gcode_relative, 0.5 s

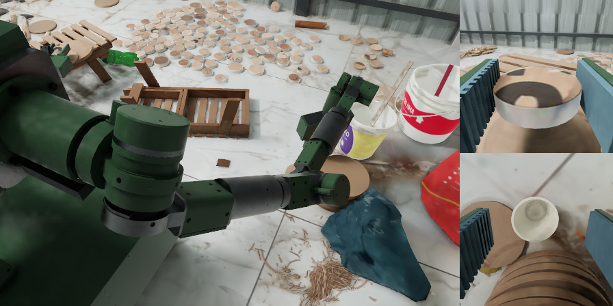R 617 -494 96, 10 10 -99, 70 -71 0, 59. L 535 471 241, 94 34 -1, 34 -94 0, 49. Camera -185 -581 910, 59 30 -75, 44 -90 0

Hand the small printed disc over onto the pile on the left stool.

T1 G91 G1 X-2.8 Y0.6 Z-47.2 A0.0 B0.0 C0.0 S58.0
T2 G91 G1 X5.1 Y2.1 Z-26.5 A0.1 B-0.2 C0.3 S11.7
